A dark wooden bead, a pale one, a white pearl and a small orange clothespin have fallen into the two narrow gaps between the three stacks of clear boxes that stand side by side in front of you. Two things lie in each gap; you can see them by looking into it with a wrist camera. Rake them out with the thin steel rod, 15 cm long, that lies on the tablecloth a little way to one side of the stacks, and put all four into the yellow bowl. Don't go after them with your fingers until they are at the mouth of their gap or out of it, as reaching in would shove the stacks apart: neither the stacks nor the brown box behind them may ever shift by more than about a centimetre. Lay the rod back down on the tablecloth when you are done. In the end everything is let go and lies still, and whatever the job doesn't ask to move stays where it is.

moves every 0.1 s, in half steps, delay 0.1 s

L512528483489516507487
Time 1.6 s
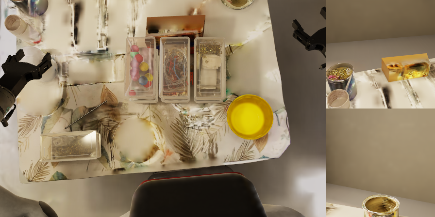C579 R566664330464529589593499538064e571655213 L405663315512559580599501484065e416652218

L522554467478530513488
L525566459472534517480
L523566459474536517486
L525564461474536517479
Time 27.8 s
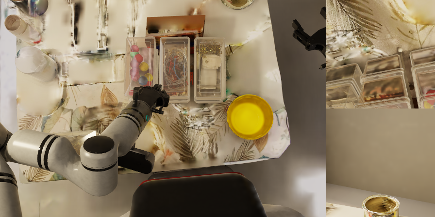C579 R566664330464529589593499538064e571655213 L479682296520581555404503529004e411618261

L502500486
L502500496
hold
hold
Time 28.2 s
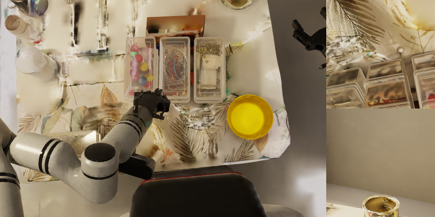C579 R566664330464529589593499538064e571655213 L479682294520581555404503529004e412619262

hold
L500484502
L501466504498500502496
L496470503499500504496
L490482501501500506496
L491494509
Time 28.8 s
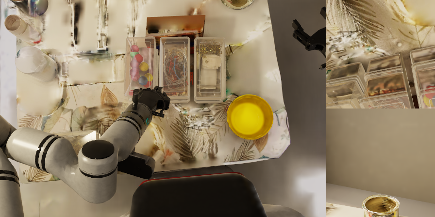C579 R566664330464529589593499538064e571655213 L479678294518582555404502529004e413616263

L499496524
L499498538
L499498542
L499498552
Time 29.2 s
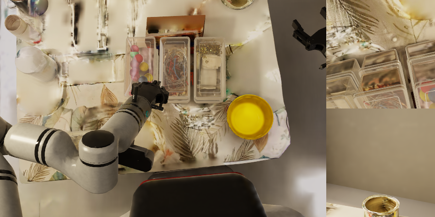C579 R566664330464529589593499538064e571655213 L478677299517582554404501529004e413614264

L501498559
L500496563
L500498561
L502498561
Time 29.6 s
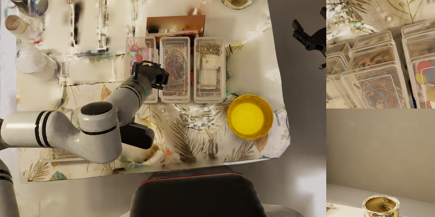C579 R566664330464529589593499538064e571655213 L478678312517582555404501529004e412611265

L503498559
L503496559
L502496561
L505510537
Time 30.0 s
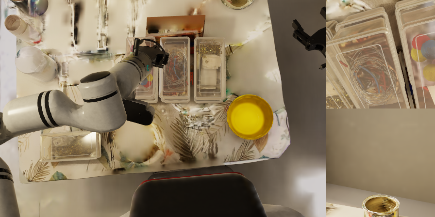C579 R566664330464529589593499538064e571655213 L478678323517582555404500529004e413610265

L507528509501500496496
L507530495e497526492
L498520500
L501506494
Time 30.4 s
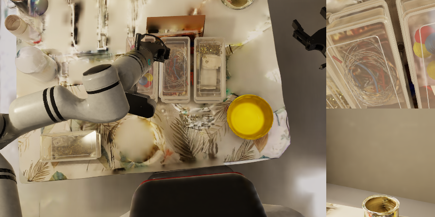C579 R566664330464529589593499538064e571655213 L479682325518582555404502529004e414612265

L500502488
L497500479
L491502477499500504496
L490500470
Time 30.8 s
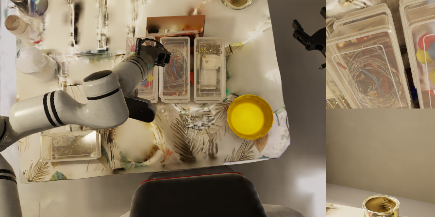C579 R566664330464529589593499538064e571655213 L479682322518582555404502529004e413614264

L494500465
L495500463
L495500461
L497500461
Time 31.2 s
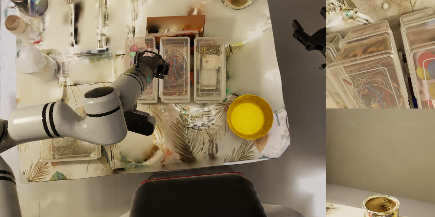C579 R566664330464529589593499538064e571655213 L479682314517582555404501529004e412615263

L497502461
L499502462
L499502462
L499500462
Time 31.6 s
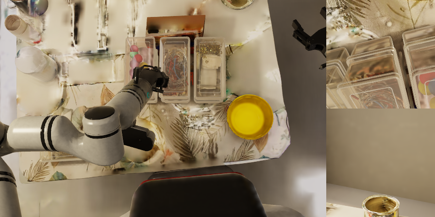C579 R566664330464529589593499538064e571655213 L478682306517582555404501529004e411616262

L499500460
L497500461499502504496
L494502465501502506496
L492500469501500506496
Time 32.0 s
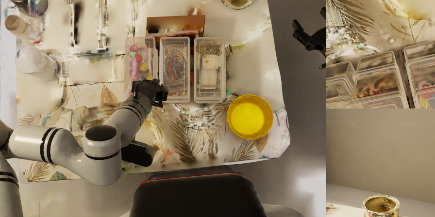C579 R566664330464529589593499538064e571655213 L477682299515582555404498529004e413618262

L492500467499500506496
L496498481
L501500494
hold
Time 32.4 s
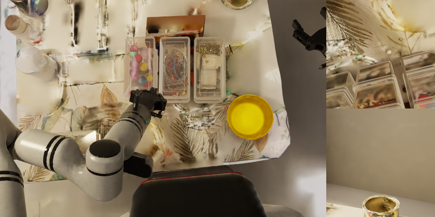C579 R566664330464529589593499538064e571655213 L476682294513583555404496529004e414619263

hold
L500490498500500498496
L502480496501500494496
L506476499501500494496
L508476501501500494496
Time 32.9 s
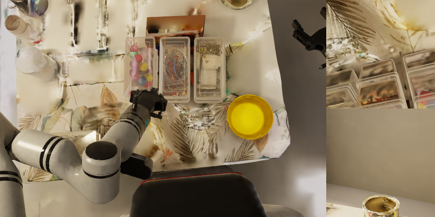C579 R566664330464529589593499538064e571655213 L477679294516582555404499529004e414618263

L506484513
L503492525
L499496536
L501498542
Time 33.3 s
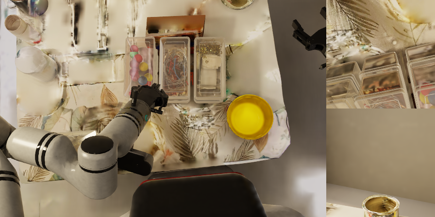C579 R566664330464529589593499538064e571655213 L478677298517582555404501530004e413616263

L499498558
L499498570
L498496578
L500498577
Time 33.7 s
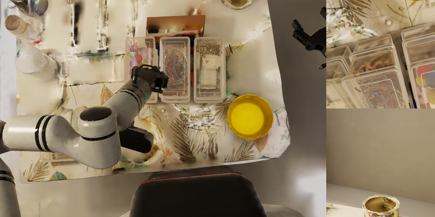C579 R566664330464529589593499538064e571655213 L478678311517582555404500530004e412613264

L502496577
L502496577
L502510547
L502526514
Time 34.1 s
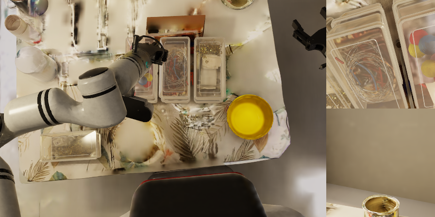C579 R566664330464529589593499538064e571655213 L478678324517582555404500529004e413611265

L503530494
L499518496
L500508498
hold
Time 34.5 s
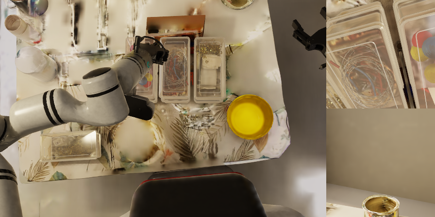C579 R566664330464529589593499538064e571655213 L478682324517582555404500529004e413614264

hold
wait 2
L500500488
L499500476
L498500469
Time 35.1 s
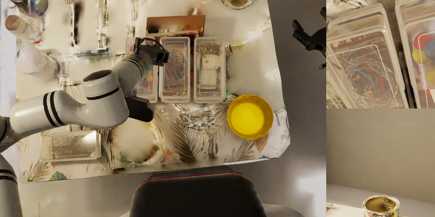C579 R566664330464529589593499538064e571655213 L479682322518582555404501529004e413614264

L496500469
L496500469
L496500469
L496500469
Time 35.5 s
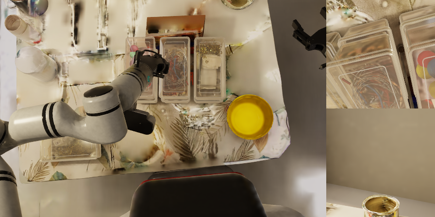C579 R566664330464529589593499538064e571655213 L478682316517582555404501529004e412615263

L496500469
L498500469
L500500468
L500500468
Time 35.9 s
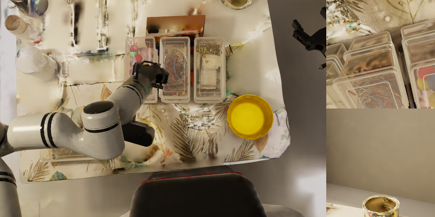C579 R566664330464529589593499538064e571655213 L478682309517582555404501529004e411617262

L498500467
L498500467
L500500468
L500500472
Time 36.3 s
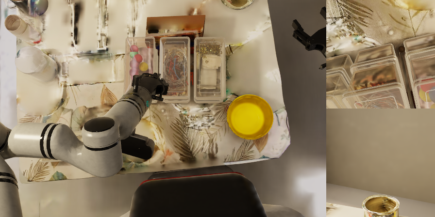C579 R566664330464529589593499538064e571655213 L478682302517582555404501529004e412618262

L497500475499500504496
L493502477499500506496
L497500477499502506496
L495500477501500506496
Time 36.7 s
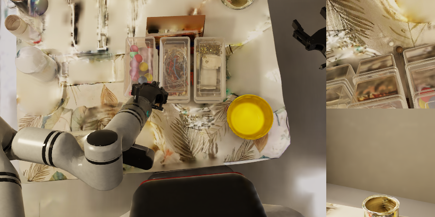C579 R566664330464529589593499538064e571655213 L477682297514583555404498529004e413620262

L495498477
L498498486
hold
hold
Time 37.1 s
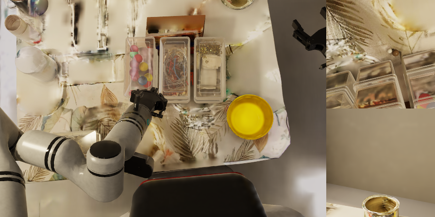C579 R566664330464529589593499538064e571655213 L476682295513582555404496529004e415620262

hold
L498484502498500500496
L495466505494500497496
L509472507497502492496
L524490505500500488496
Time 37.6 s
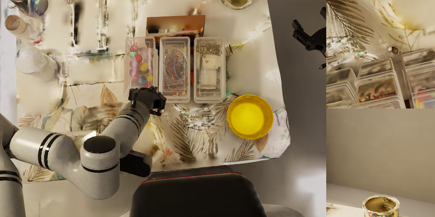C579 R566664330464529589593499538064e571655213 L477678295516583553404499529004e414619262

L520514501499500492496
L510526501
L500526498
L501516496
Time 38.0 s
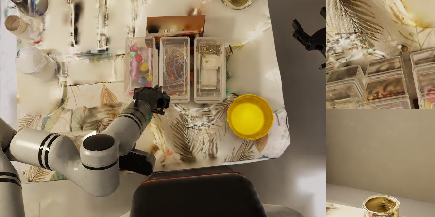C579 R566664330464529589593499538064e571655213 L479681295519583553404503529004e413620261

L500508488
L501502480
L501500476
L501500478
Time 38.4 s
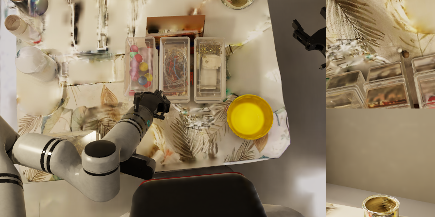C579 R566664330464529589593499538064e571655213 L479682292519583553404503529004e414622261

L510486485
L521470493501500496496
L543474497502512498496
L555490495501524504496
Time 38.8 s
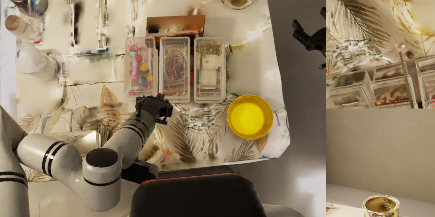C579 R566664330464529589593499538064e571655213 L482679290520582553405504530004e417622262

L563494496499526504496
L563492496499526504496
L559494495499526504496
L557494495499526504496
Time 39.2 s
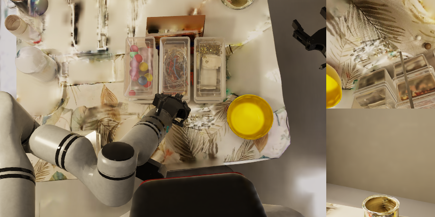C579 R566664330464529589593499538064e571655213 L493678289526583549412501547004e423619266

L544496504500514498496
L533496510501504492496
L517498522501498494496
L508500533
